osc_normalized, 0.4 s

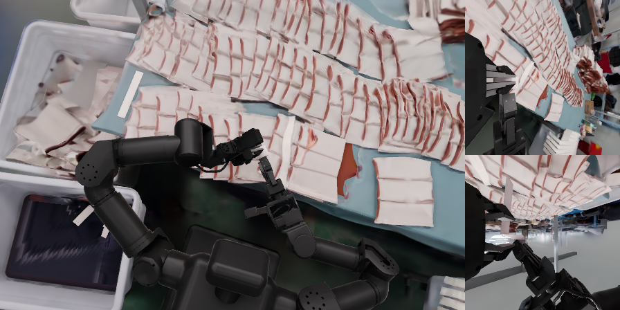R 406 7 297, 77 64 -1, 1 1 100, 52. L 436 40 336, 45 -54 -71, -77 -64 0, 9. Camera 151 39 1454, 21 6 -98, 31 -95 0

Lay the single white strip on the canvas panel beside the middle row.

[0.058, 0.048, 0.018, 0.000, 0.000, 0.000, 0.03, -0.002, 0.001, -0.002, 0.000, 0.000, 0.000, 1.00]
